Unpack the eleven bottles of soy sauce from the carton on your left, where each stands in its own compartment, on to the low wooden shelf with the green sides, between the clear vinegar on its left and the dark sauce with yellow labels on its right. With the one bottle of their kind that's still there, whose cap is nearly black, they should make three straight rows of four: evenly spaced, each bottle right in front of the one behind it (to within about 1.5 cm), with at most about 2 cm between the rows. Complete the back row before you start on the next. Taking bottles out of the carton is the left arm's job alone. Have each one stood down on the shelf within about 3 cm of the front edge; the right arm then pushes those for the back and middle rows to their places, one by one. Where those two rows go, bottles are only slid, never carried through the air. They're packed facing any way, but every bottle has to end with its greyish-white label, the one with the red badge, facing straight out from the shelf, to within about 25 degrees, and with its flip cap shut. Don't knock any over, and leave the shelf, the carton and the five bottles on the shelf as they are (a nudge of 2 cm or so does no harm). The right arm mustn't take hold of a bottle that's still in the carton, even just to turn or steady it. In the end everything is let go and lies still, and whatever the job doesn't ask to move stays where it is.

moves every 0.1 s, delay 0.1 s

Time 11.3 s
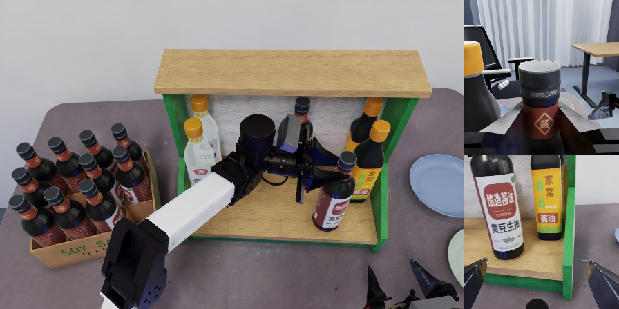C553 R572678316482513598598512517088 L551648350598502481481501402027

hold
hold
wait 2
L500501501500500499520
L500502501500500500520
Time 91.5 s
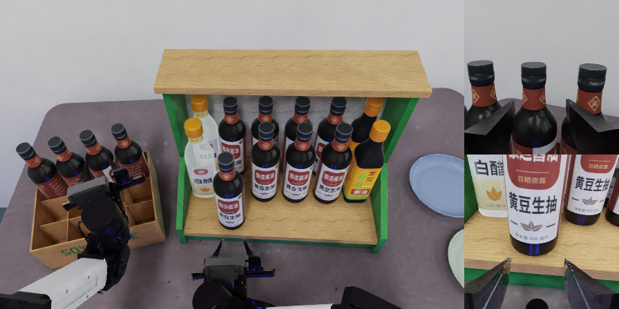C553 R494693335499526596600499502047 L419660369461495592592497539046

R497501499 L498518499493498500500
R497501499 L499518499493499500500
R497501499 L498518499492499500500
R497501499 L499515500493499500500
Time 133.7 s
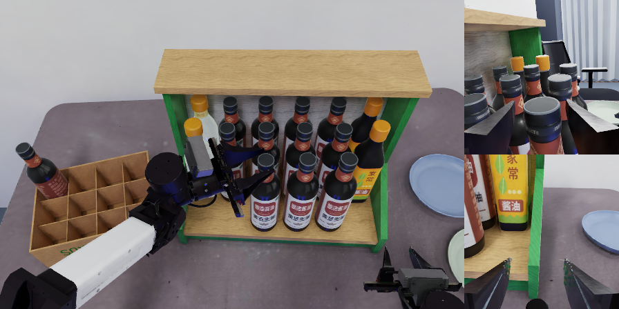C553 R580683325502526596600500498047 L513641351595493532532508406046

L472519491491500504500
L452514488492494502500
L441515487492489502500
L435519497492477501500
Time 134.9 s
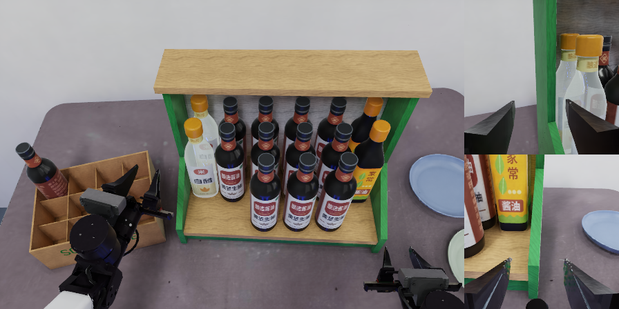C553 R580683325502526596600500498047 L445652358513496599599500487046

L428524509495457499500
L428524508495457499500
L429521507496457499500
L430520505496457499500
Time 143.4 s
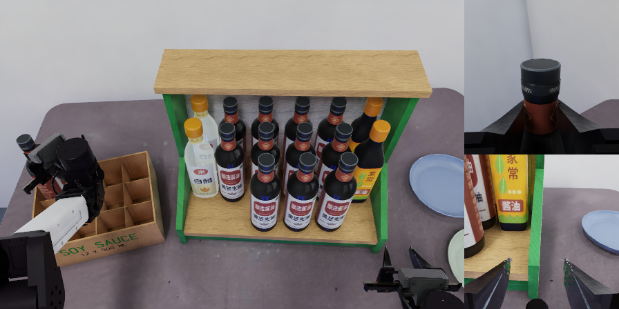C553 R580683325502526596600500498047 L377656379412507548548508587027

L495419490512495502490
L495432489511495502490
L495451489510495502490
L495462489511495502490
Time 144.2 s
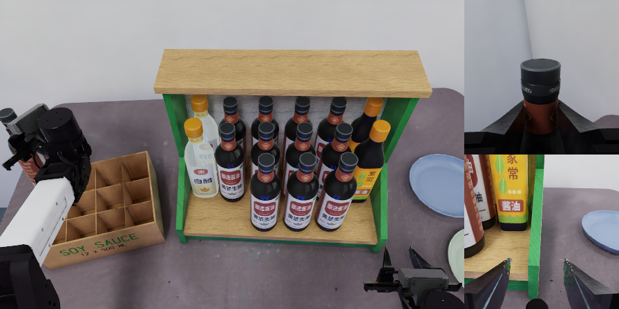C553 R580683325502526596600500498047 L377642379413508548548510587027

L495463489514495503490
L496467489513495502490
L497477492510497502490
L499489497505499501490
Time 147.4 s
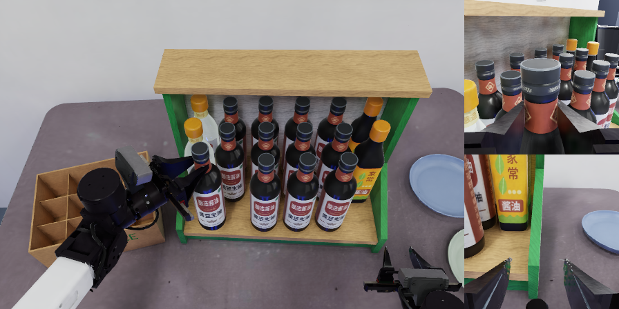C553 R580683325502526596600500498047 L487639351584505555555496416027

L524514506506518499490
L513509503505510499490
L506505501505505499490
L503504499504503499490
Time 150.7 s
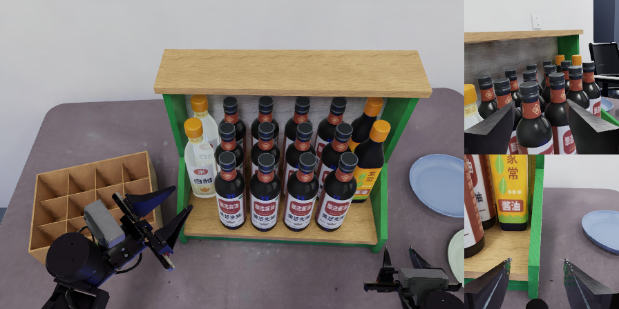C553 R580683325502526596600500498047 L474636330575488566566507426046

L498537506485498504500
L498536505485498504500
L499535505486498504500
L499534505486498504500
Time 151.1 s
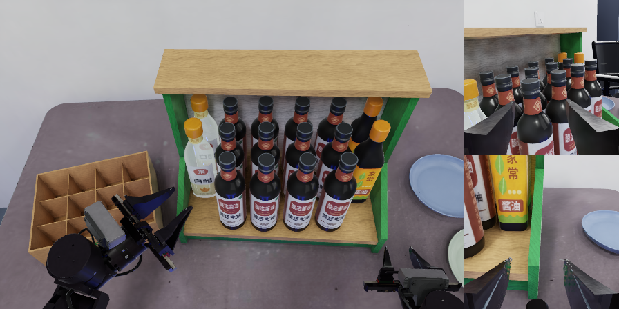C553 R580683325502526596600500498047 L474638331574491567567505426046

L499529504488499503500
L499520502492499502500
L499513501495499501500
L500507501497500501500
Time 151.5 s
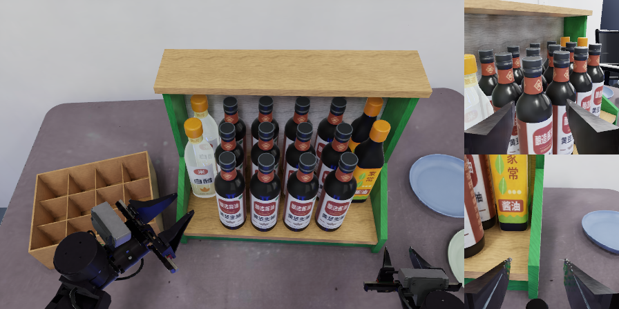C553 R580683325502526596600500498047 L474644332573498568568500427046

L500504500
hold
hold
hold
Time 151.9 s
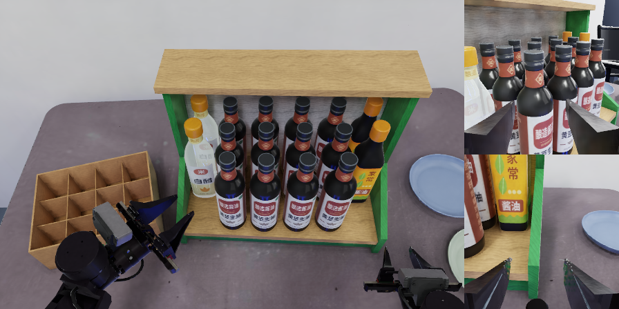C553 R580683325502526596600500498047 L474645332573500568568499427046

hold
hold
hold
hold
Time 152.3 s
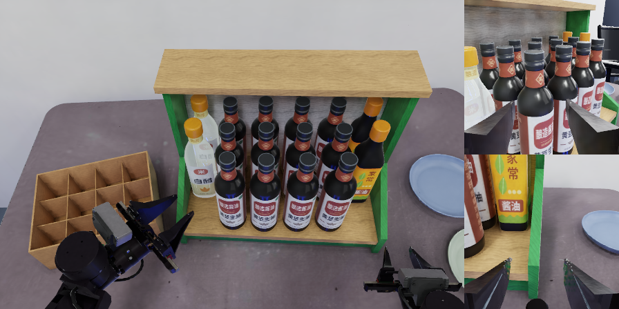C553 R580683325502526596600500498047 L474645332573500568568500427046

hold
hold
hold
hold
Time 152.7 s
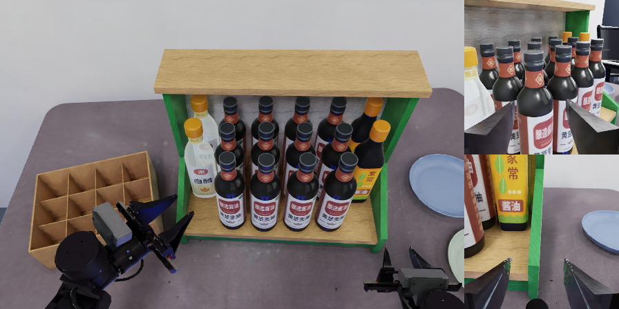C553 R580683325502526596600500498047 L474645332573500568568500427046

hold
hold
hold
hold
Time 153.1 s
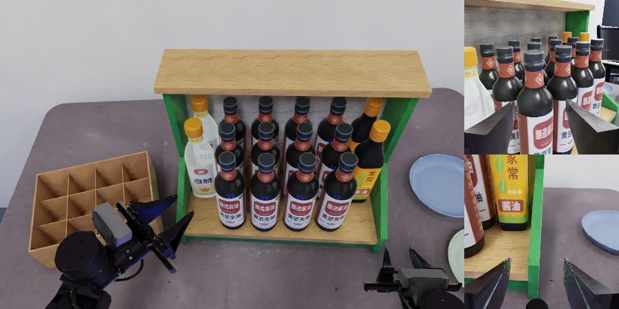C553 R580683325502526596600500498047 L474645332573500568568500427046

done
